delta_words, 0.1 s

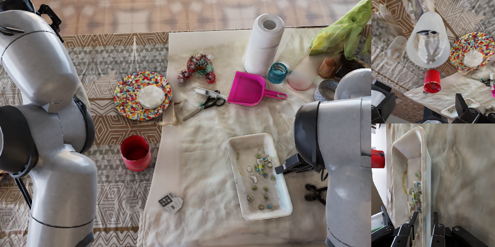R 300 1089 391, -80 59 -13, 58 81 9, 25. L -366 788 614, 36 88 -30, 65 -1 76, 88. Camera 1112, 0 89 45, 100 0 0

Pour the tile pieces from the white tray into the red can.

R left 17 up 1 cw 1 open 1 L right 0 tipaway 0 close 1
